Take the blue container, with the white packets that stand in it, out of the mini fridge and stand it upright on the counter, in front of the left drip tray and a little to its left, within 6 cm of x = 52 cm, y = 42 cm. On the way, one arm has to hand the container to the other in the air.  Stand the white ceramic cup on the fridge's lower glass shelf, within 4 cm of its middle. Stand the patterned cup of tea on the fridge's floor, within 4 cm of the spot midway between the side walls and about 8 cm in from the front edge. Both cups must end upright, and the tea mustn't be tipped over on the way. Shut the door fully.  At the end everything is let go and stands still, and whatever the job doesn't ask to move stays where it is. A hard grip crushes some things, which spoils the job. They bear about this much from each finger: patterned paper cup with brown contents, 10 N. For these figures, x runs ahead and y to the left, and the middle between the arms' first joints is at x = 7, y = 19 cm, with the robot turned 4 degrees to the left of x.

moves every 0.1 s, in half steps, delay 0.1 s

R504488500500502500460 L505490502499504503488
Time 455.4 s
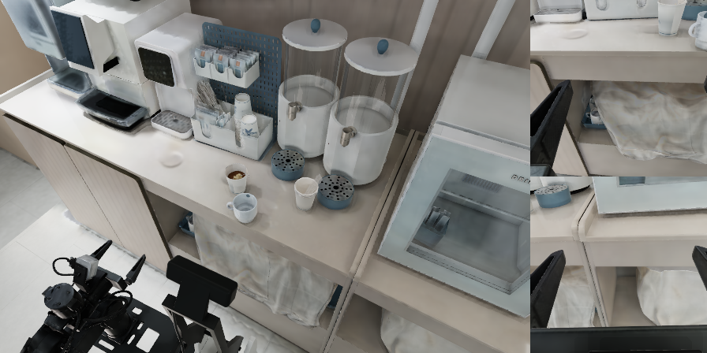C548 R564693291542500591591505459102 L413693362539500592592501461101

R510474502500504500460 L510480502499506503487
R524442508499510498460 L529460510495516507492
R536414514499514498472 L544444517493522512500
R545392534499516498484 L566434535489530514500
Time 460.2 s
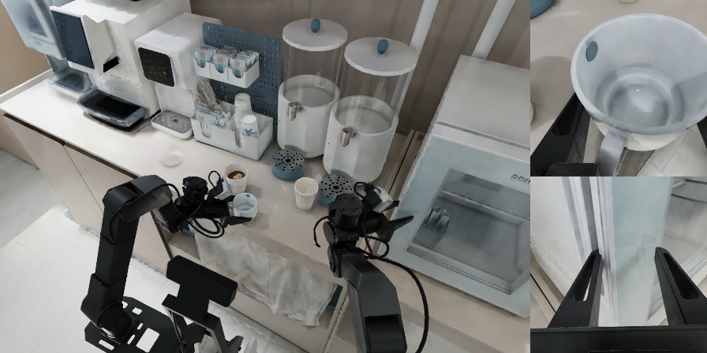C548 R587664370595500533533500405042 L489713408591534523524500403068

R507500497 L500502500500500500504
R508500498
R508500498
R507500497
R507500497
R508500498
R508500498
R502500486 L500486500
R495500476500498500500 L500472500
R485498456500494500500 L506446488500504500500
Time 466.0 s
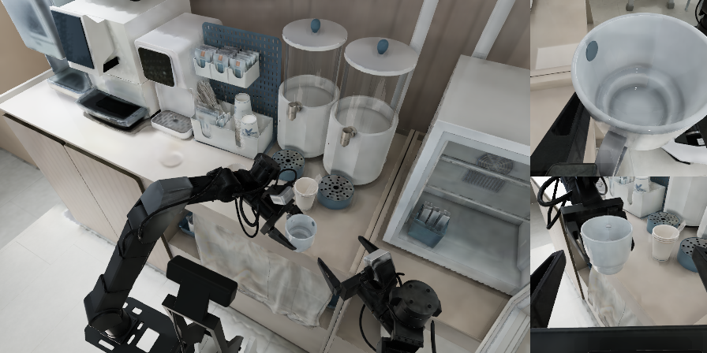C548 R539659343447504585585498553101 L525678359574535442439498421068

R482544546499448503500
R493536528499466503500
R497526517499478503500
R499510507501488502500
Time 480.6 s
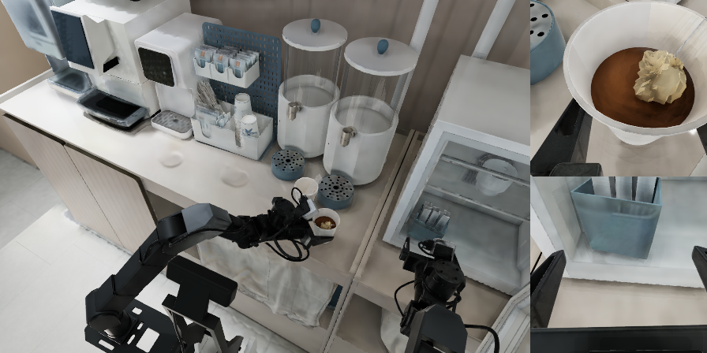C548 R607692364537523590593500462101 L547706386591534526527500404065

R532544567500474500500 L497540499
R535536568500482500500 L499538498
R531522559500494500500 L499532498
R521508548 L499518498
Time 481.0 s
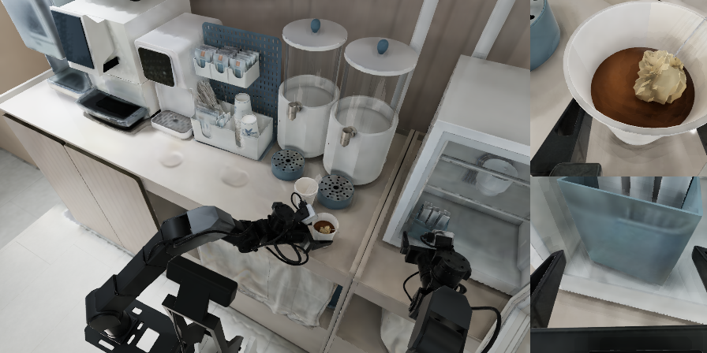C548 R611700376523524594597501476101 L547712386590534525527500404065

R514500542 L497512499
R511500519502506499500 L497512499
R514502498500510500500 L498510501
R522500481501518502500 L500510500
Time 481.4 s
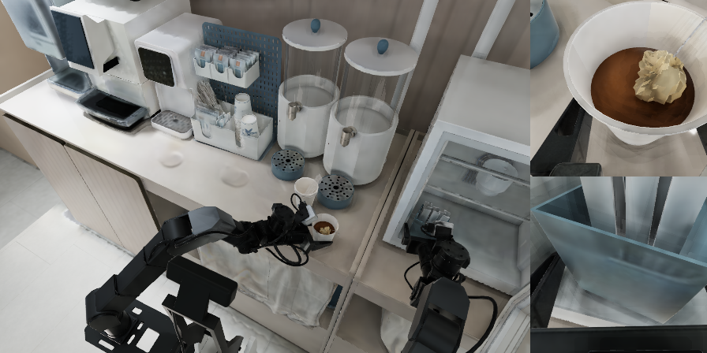C548 R614700382525523594597500475101 L547712386591534526527500404065

R529500473501524502500 L498512501
R514496482500522500500 L498510501
R499494494502520499500 L500506500
R495496509503510501500 L500504500
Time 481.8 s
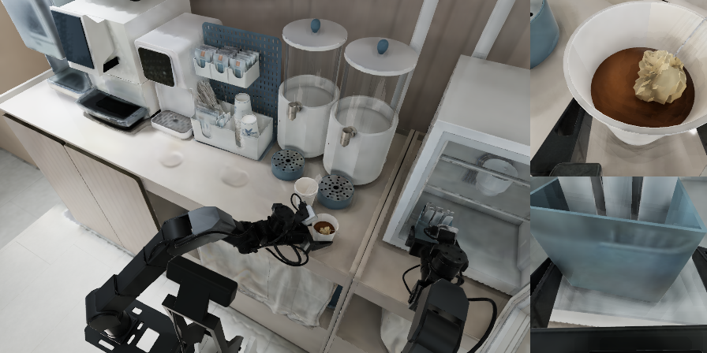C548 R617701379540523589591500459101 L547712386591534526527500404065

R500498518 L499504498
R508498512500502500494 L500504500498500501531
R506500504500502500494 L500502500500500500531
R503500501500502500488 L500502500500500500520
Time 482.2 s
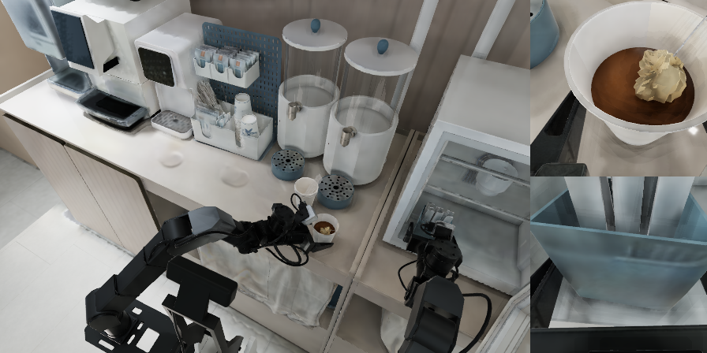C548 R617700381540523589591500459096 L547712386591534526527500404091

R502500499501502502488
R502500499501502502488
R502500499500502500488
R502500499500502500488
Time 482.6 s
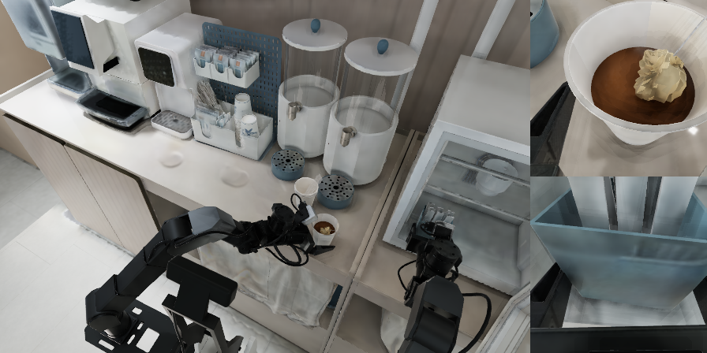C548 R617700381540523589591500459082 L547712386591534526527500404094

R502500499500500500488
R502500499500500500494
R502500499500500500494
R500500500500500500494
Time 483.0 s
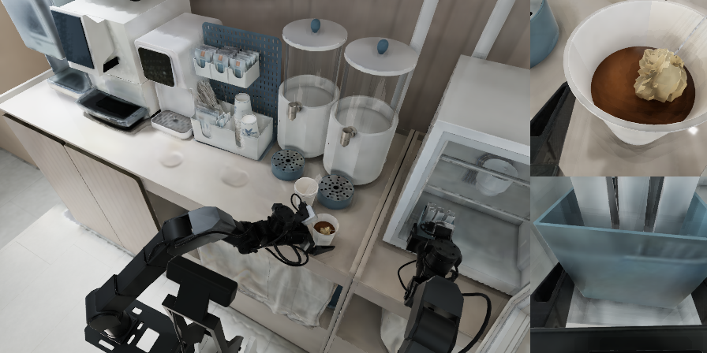C548 R617700381540523589591500458080 L547712386591534526527500404094

R500500500500500500504
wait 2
R500486496 L489498496
R498472492 L480494494
R491458467 L449488487
R486444444502498499500 L427470482
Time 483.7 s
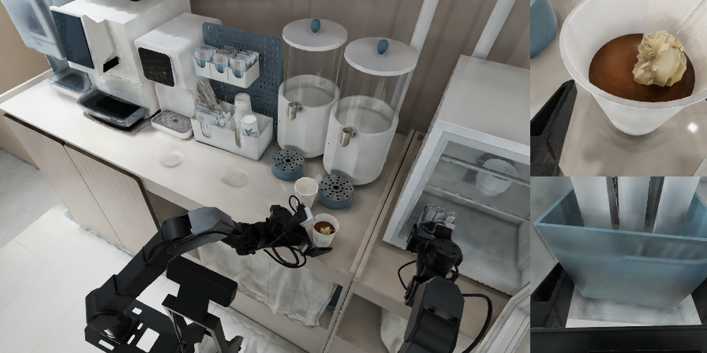C548 R616700379540525588591500459080 L544714384590535525527500404094

R475430408505494497500 L408448476500512500507
R468430380505492496500 L398434474500524500507
R429440390505478496500 L413414485502538499500
R394448414504464498500 L432404488502550499500
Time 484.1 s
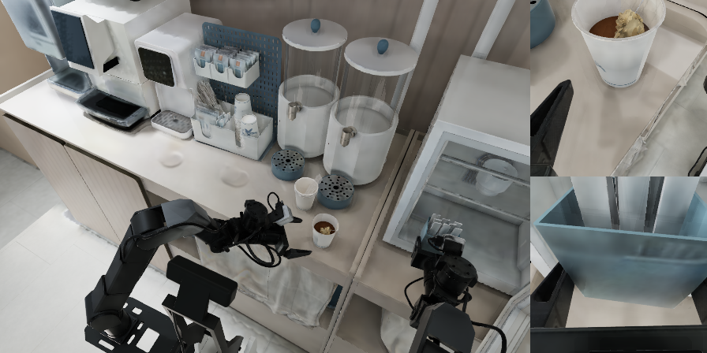C548 R610690362534525591593501465080 L528704378593535512513499401100

R361462461504448498500 L445404497499552498500
R351468490504442498500 L453400500501548497500
R342476512504436498500 L459412502501542497500
R343476516504434498500 L464420500501538497500
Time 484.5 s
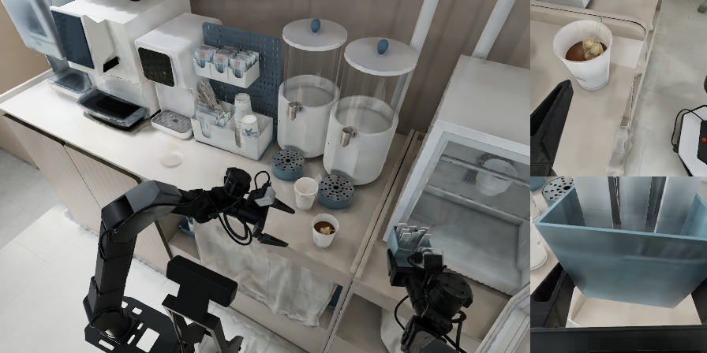C548 R584685355500525597600502500080 L517688375591535476475499403100

R344476518504434498500 L471434501501530497500
R344472518505436497500 L476440501499526498500
R342470518505434497500 L478452500500524500500
R342474518504434498500 L481460502500520500500
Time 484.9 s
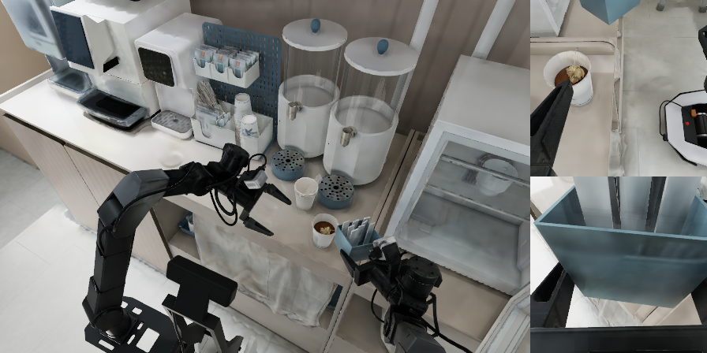C548 R549681358452524585587502548080 L511675373582534454451500413100

R359476517504440498500 L485466501498518501500
R374478514504446500500 L487468502500516500500
R412480511504464500500 L490474503500512500500
R442484508504476500500 L491478504500508500500
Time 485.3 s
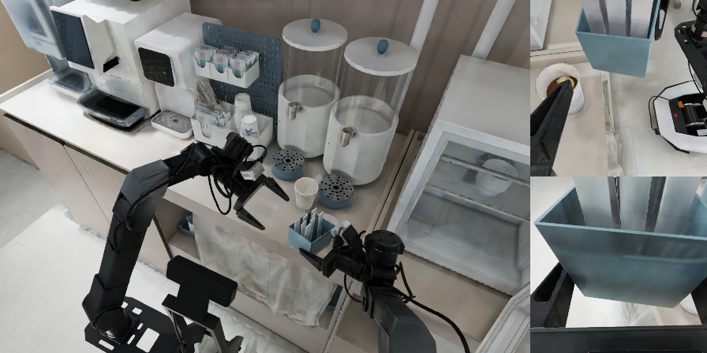C548 R525679361426524563566503575080 L508669372576534444441500419100

R472488502504488500500 L493486503500506500500
R489490501504496500500 L495490503
R497490499 L497494504
R497490499 L499496503
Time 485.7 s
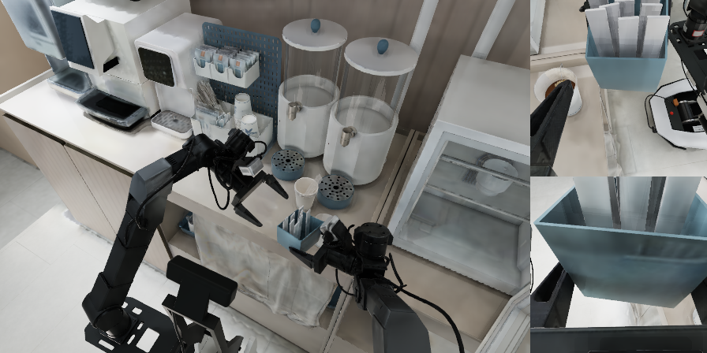C548 R522679362424524560562503578080 L507667372574534442439500421100

R497490499
R497490499
R497492499
R497492499
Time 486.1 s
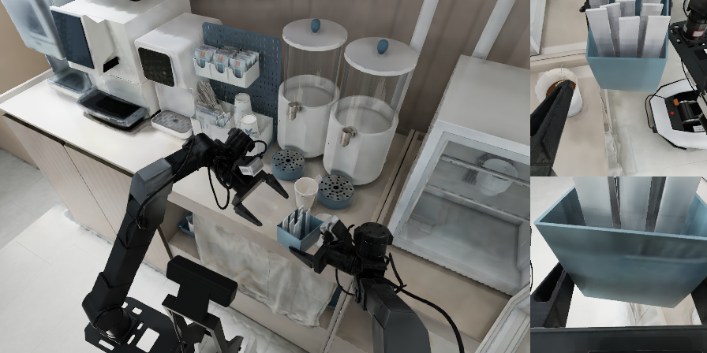C548 R522678362424523560562502578080 L507667373574534442439500421100

R499494498
hold
hold
hold
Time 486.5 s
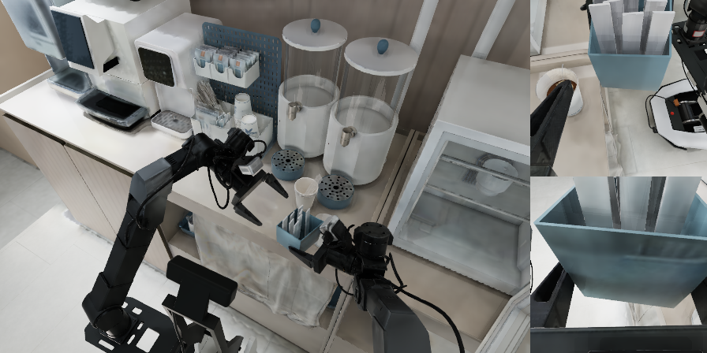C548 R522678362423523560562502578080 L507667373574534442439500421100

hold
L506506495500502500500
L517512489
L536524478500506500500
L551532462498510501500
L556528455501510502500
L553522454501508502500
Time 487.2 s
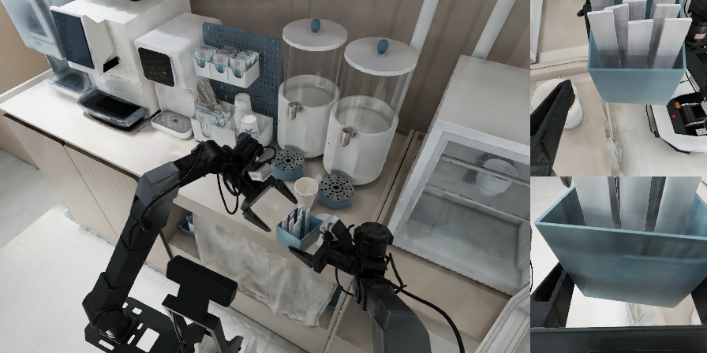C548 R522678362423523560562502578080 L514670369572533440436500423100

L543510459
L531504467
L515504481500502500494
L505502491500502500494
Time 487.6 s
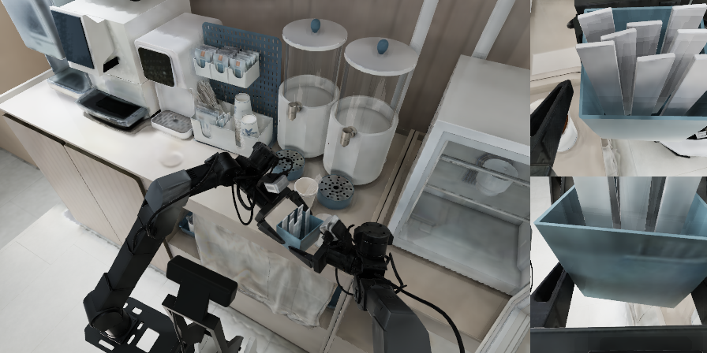C548 R522678362423523560562502578080 L522673363570534438434500425100

L501500497500502500488
L501498497500500500488
L501498497500500500488
L501500497500500500488
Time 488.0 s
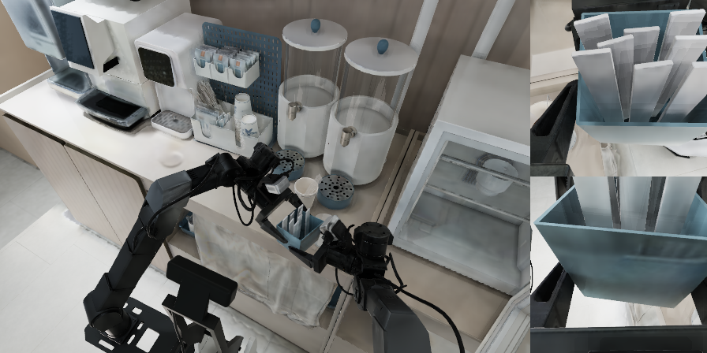C548 R522678362423523560562502578080 L522673362570534437434500425085

L501500497500500500488
L501500497500500500488
L501502497500500500494
L501502497500500500494
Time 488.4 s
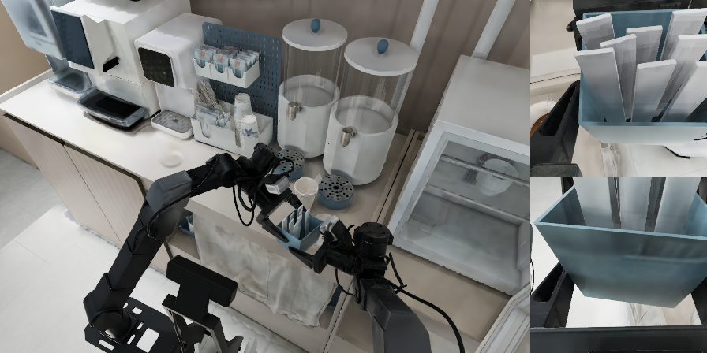C548 R522678361423523560562502579080 L522673362570534437434500425081

L501500497500502500494
L501500497501502502504
hold
hold
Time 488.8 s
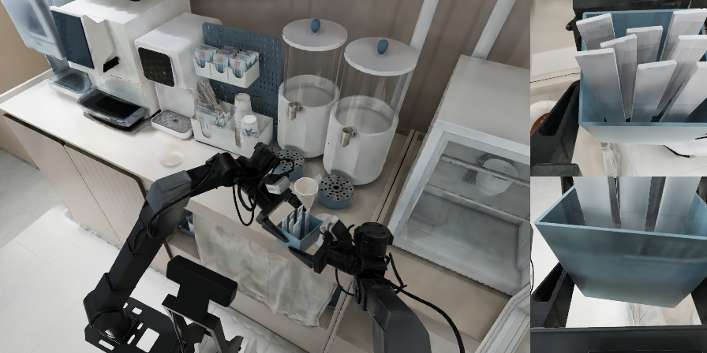C548 R522678361423523560562502579080 L522673362570534438434500425081

hold
R501502502500500500523
R501502502500500500523
R500506500497500499515
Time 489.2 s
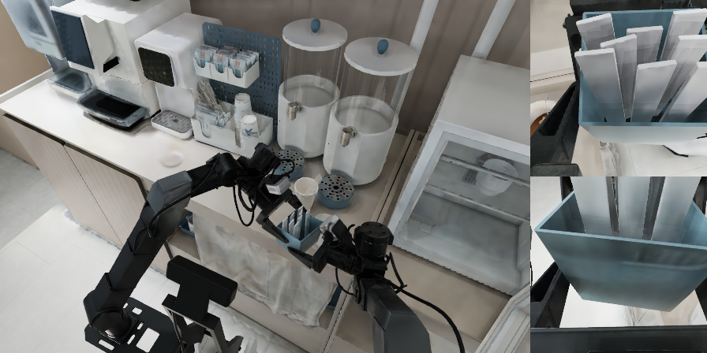C548 R522677362423522560562500579099 L522674361569535437433498426081

R499508498 L498494505
R499506498 L498492505
R500504500 L497494504
R500504500 L497496504
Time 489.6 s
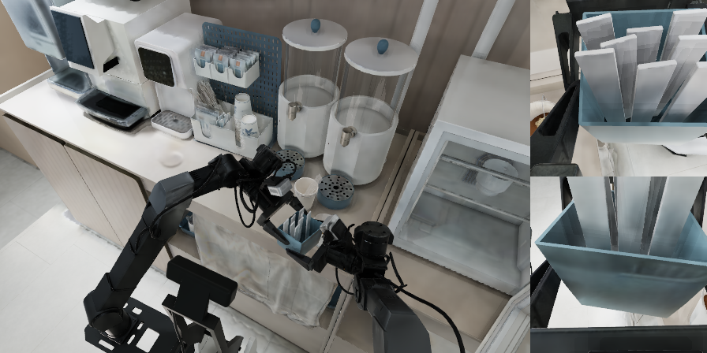C548 R522677362423522560562501579101 L522674361569535437433498426081

R511504490 L488496512
R523502482 L480496519
R554502465500504500500 L461500539500496500500
R578506451500508500500 L447504557500494500500
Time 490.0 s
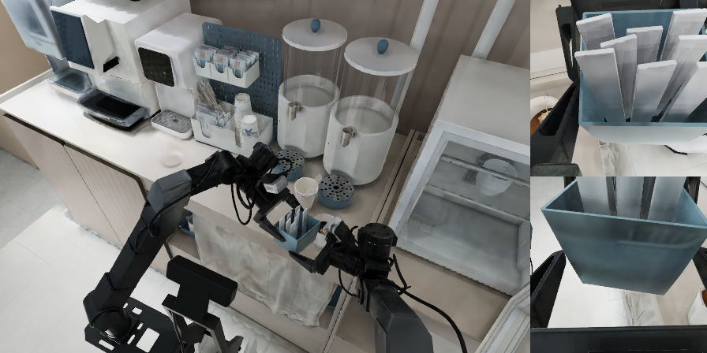C548 R526677359423522560561500579101 L519673365569534437433501426081

R572518479499524503500 L448510558496484502500
R552530515500538504500 L460514550496476502500
R534542539504546503500 L460520542499472503500
R531550545502550504500 L457522545501468502500
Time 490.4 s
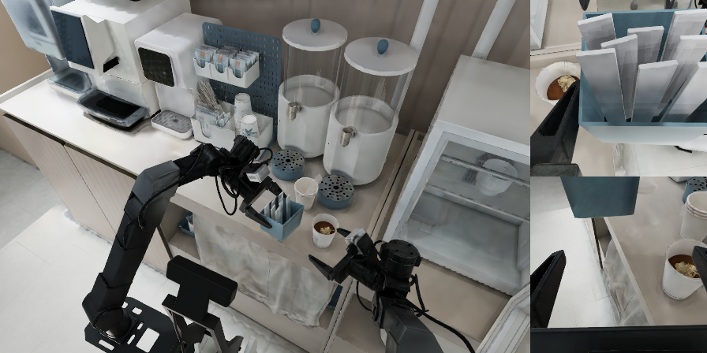C548 R538680359437520575576499565101 L511675375576534445442500419081

R527556551502552504500 L447528561500460500500
R528558558502556504500 L441532571498456501500
R513554554499546503494 L431538582498448501500
R498546546499536503494 L425540592501440502500
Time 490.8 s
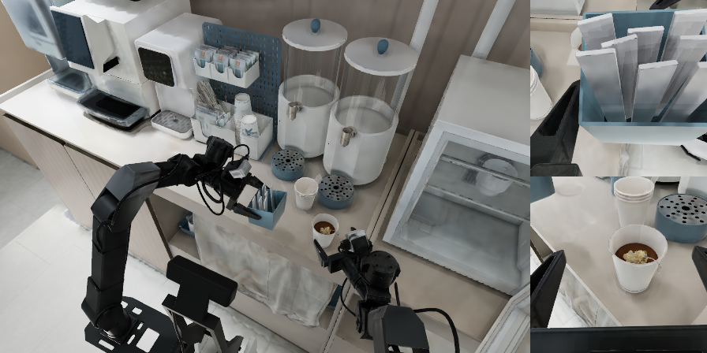C548 R546690371475518595597499526099 L500680389590534473471499404081

R492530533501522502500 L414542602501432502500
R488522521499512503500 L409546606500430500500
R494510512499506503500 L414556608500430500500
R494502505 L423568606500428500500
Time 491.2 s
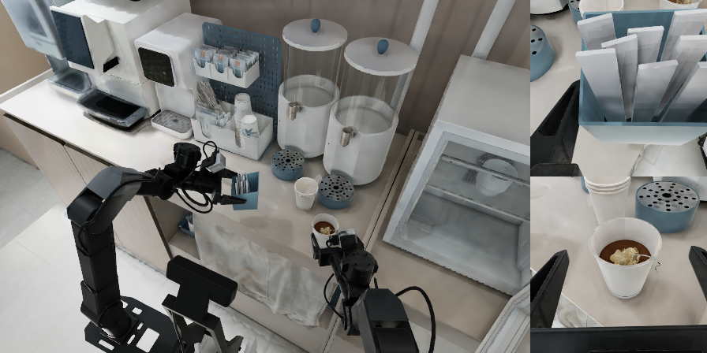C548 R545695376486518597599500514096 L485687408593535512513500401081

R496498502 L464584573498446501500
L500596542498462501500
L519590515496480502500
L519572502496490502500
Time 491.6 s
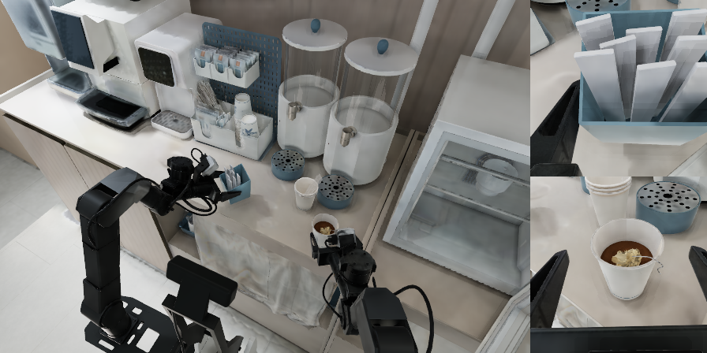C548 R545695376486518597599500514096 L479703422582535545548500412081

L509548500
L506532499
L502520499500500500521
L501514497500500500521
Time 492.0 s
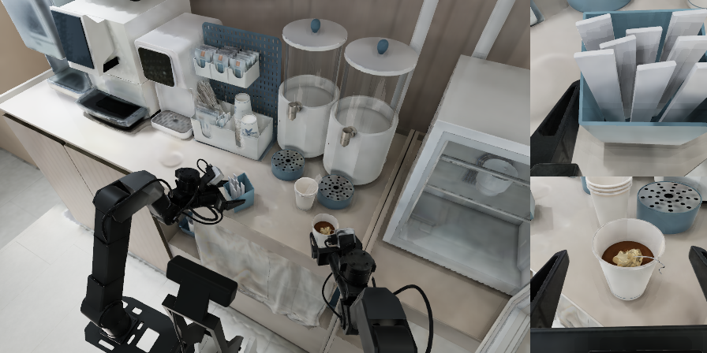C548 R545695376486518597599501514096 L481708423582534547550501413086

L499510498498498501515
L499512498
L500514496
L500514496
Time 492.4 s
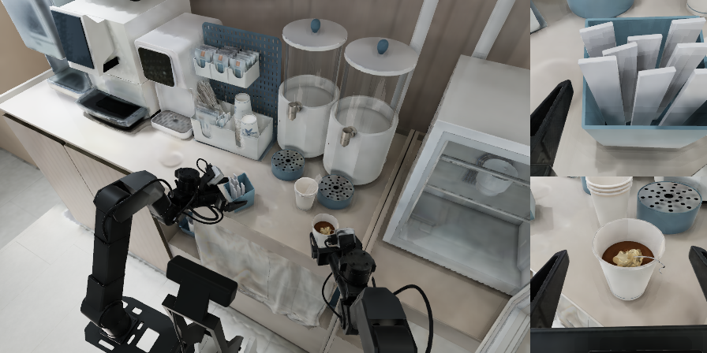C548 R545695376486518597599501514096 L481708423582533547550501413100

L501510497
L500506500
hold
hold
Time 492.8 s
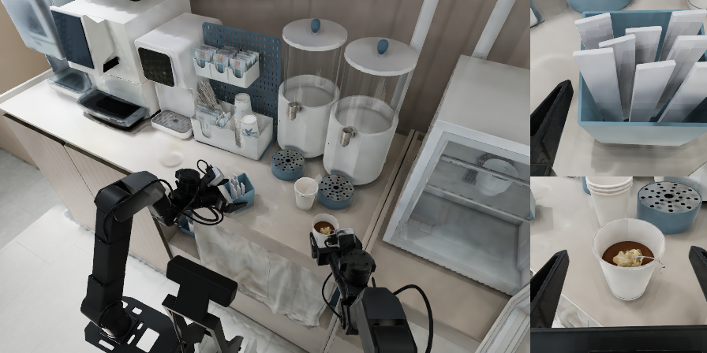C548 R545695376486518597599501514096 L481709423581534547550500413100

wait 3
R501508506 L491498495
R501516511 L481494489
R501534524499500498495 L457482476
R499544534499500498495 L439468470
R498542541500500500495 L428462466
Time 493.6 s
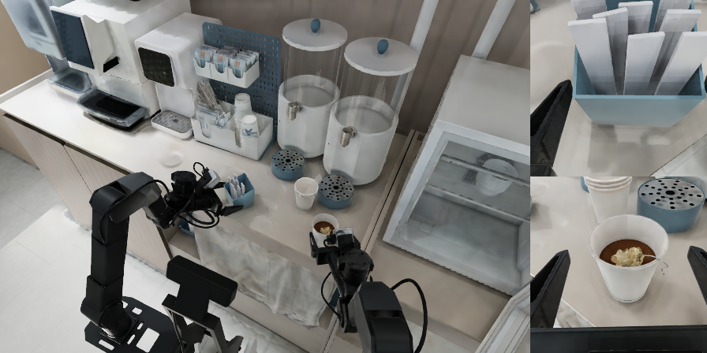C548 R545699379486517597599501514093 L476709419581535546550499413100

R495532545500500500495 L429466463
R496516538502500499495 L446474471
R495510531500500500495 L463482483
R497504517500500500495 L482492491
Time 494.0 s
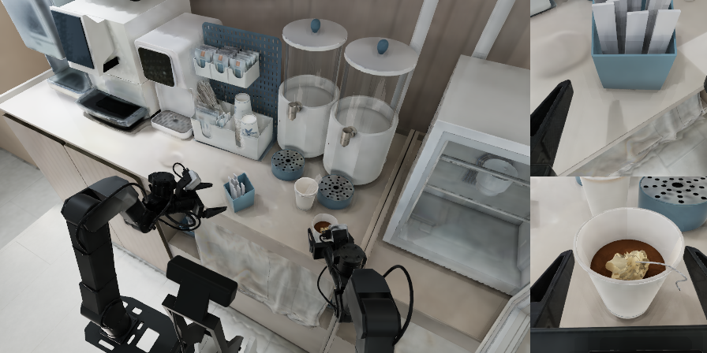C548 R544704387486518597599500514086 L465703413581534547550499414100

R499502507500500500495 L490496498
R501500502500500500495 L496498500
R501500502500500500495 L496496500
R500500500500500500495 L496496500
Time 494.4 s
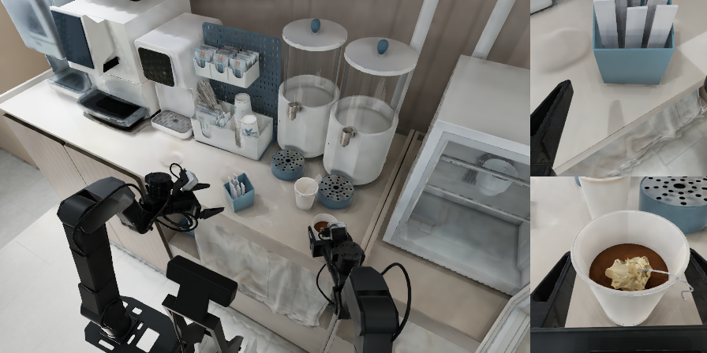C548 R544705388486517598599500514080 L464703413581535547550499414100

R500500500500500500495 L496496500
R500500500500500500495
R500500500500500500495
R500500500500500500495
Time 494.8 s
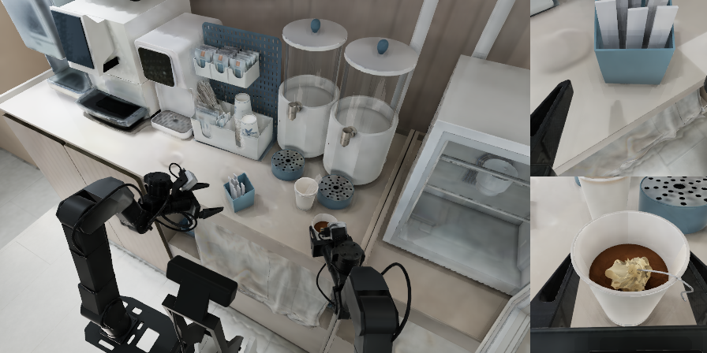C548 R544705388486517598599500514073 L464702413581534547550500414100

hold
hold
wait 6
R501484497
R501470497
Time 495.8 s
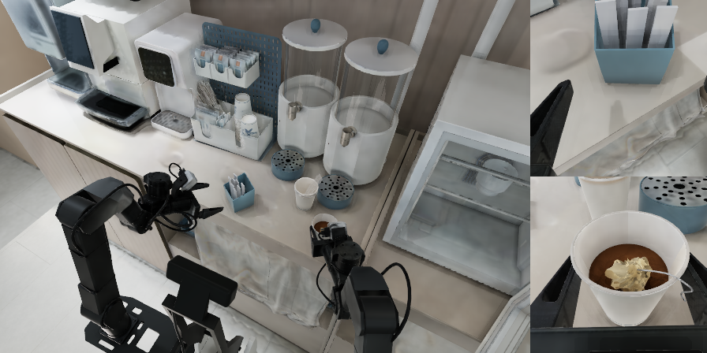C548 R544705388486518597599500514071 L464702413581534547550500414100

R505434493
R508400489
R544390472509512500500
R580408455508524498500
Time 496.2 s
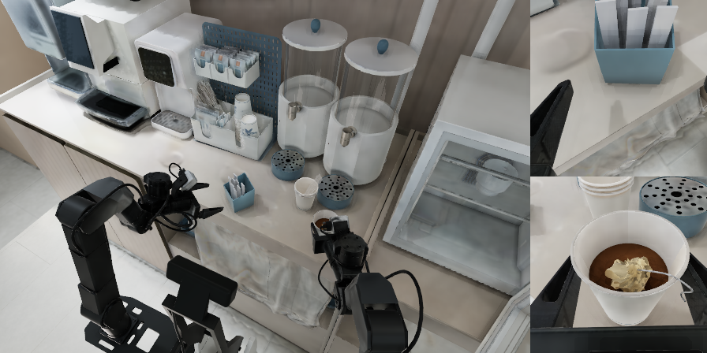C548 R545693385487520597599501513071 L464702413581534547550500414100

R620448435504536498500
R635472426502540499500
R644482421502544499500
R643480420503544501500
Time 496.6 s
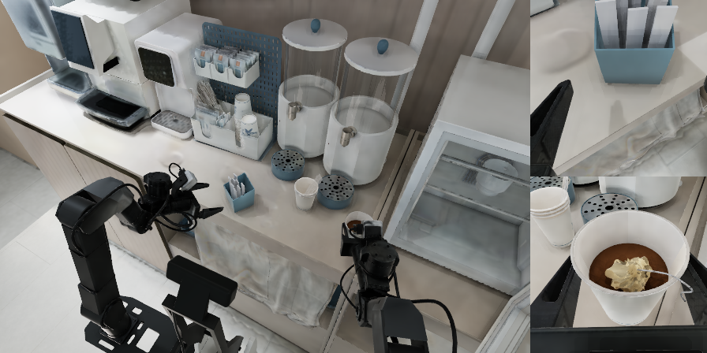C548 R570687373513520597599500487071 L464702413581534547550500414100

R644476421504542500500
R646476421504544498500
R651480436502544499500
R654482450502542499500
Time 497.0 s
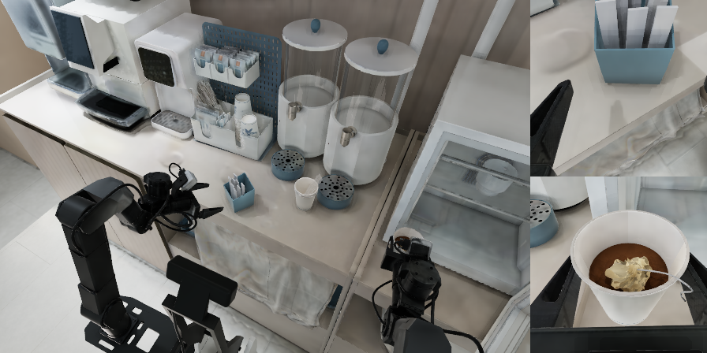C548 R594685360536520591593501463071 L464702413581534547550500414100

R652488498503536496500
R649498537503530496500
R626510568502520499500
R609508578502514499500
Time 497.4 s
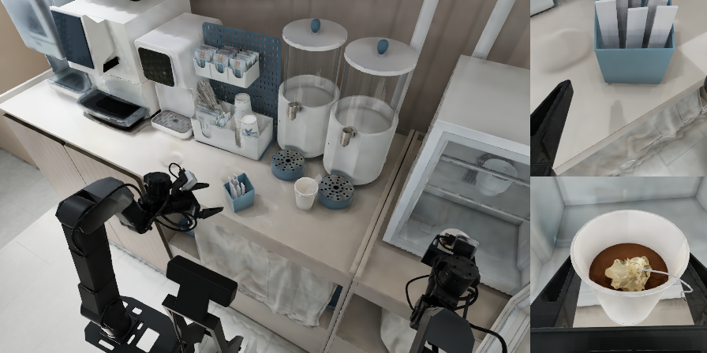C548 R625686363557520580581500442071 L464702413581534547550500414100

R585504579503508496500
R572498576505504496500
R550506553
R536512534
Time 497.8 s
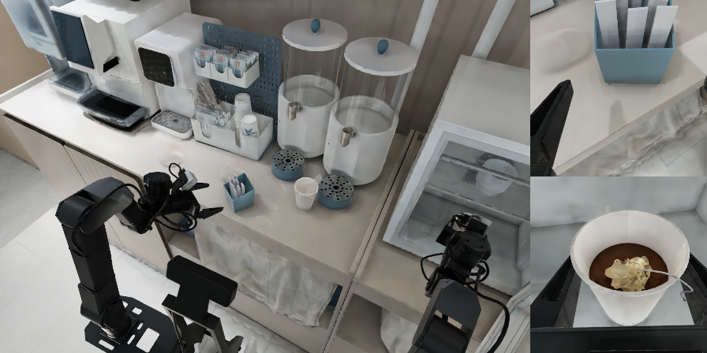C548 R637689376559520578580500439071 L464702413581534547550500414100

R520512513
R511510504
R505508497502502499531
R505502496502502499531
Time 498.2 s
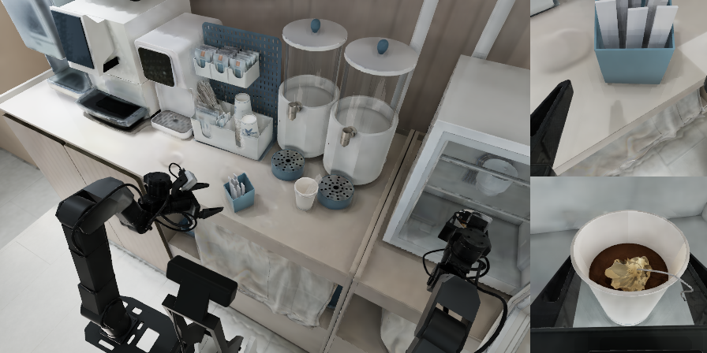C548 R640691380560518578579500439077 L464702413581534547550500414100

R505502496500500500520
R505502496
R505502496
R503502496
